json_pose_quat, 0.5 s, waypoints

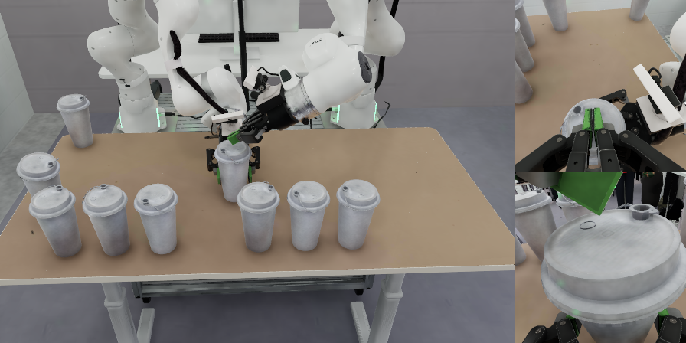R 596 -48 64, 97 3 -26, 3 -100 -1, 68. L 587 -46 180, -15 -81 -57, -98 18 0, 0. Camera 1487 -26 729, -81 3 -58, 4 100 0
{"right": {"position": [0.596, -0.048, 0.064], "rotation": [0.012, -0.792, -0.012, -0.610], "gripper": 0.068}, "left": {"position": [0.587, -0.046, 0.180], "rotation": [0.357, 0.568, -0.680, 0.298], "gripper": 0.000}}

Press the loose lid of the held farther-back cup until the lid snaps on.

{"right": {"position": [0.596, -0.048, 0.063], "rotation": [0.012, -0.793, -0.011, -0.609], "gripper": 0.081}, "left": {"position": [0.588, -0.041, 0.182]}}
